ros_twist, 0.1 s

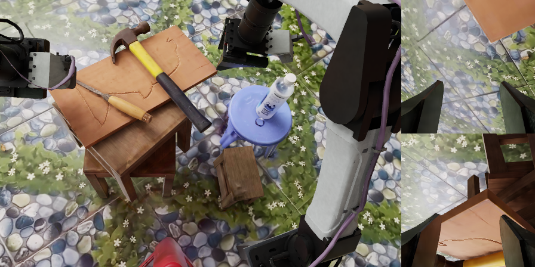R 456 -305 47, 4 0 -100, -91 40 -4, 57. L 497 121 56, 31 -33 -89, -86 30 -41, 54. Camera 96 -40 589, 31 -25 -92, -31 -94 15

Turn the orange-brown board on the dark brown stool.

right_twist: {linear: {x: 0.002, y: 0.004, z: -0.001}, angular: {x: 0.00, y: 0.00, z: 0.00}}
right_gripper: {position: 0.057}
left_twist: {linear: {x: 0.000, y: 0.000, z: 0.000}, angular: {x: 0.00, y: 0.00, z: 0.00}}
left_gripper: {position: 0.054}
